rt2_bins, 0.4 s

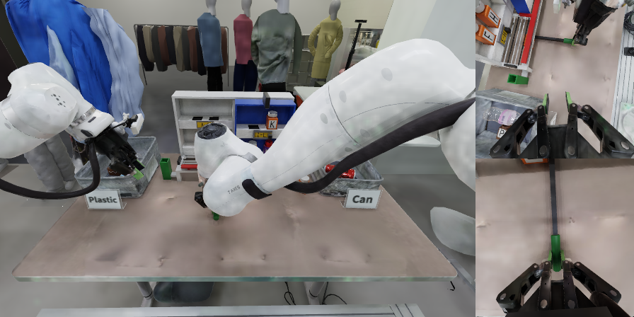R 436 67 21, 20 1 -98, 2 -100 0, 21. L 468 309 160, 13 -45 -88, -96 -27 0, 42. Camera -58 15 561, 83 -3 -55, -2 -100 2

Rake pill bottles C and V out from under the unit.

0 90 127 128 128 128 128 255 128 128 128 128 128 128 132
